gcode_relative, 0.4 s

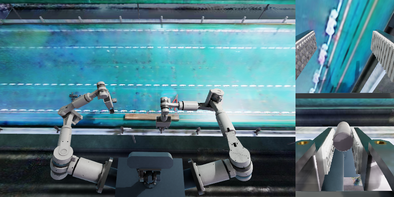R 312 -81 46, 2 0 -100, 0 -100 0, 19. L 443 292 104, 1 0 -100, -94 -34 -1, 62. Camera -82 0 1233, 48 2 -88, 2 -100 -1

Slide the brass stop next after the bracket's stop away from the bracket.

T1 G91 G1 X-0.9 Y-23.8 Z-0.4 A-0.1 B-0.3 C0.0 S14.2
T2 G91 G1 X0.0 Y0.0 Z0.0 A0.0 B0.0 C0.0 S63.3
